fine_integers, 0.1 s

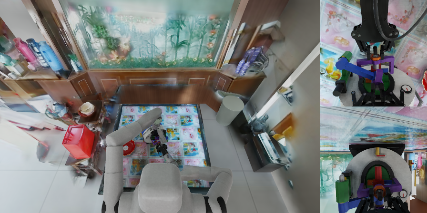R 451 19 112, 85 41 -32, -44 90 0, 24. L 499 44 174, 0 -2 -100, -44 90 -1, 9. Camera -72 14 1237, 64 0 -77, 2 -100 1
45069,1901,11243,-4260,18590,3084,2378,49890,4448,17425,7103,-30535,236,922

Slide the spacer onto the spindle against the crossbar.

45688,2218,11347,-4301,18585,3081,0,49877,4443,17426,7094,-30525,245,0
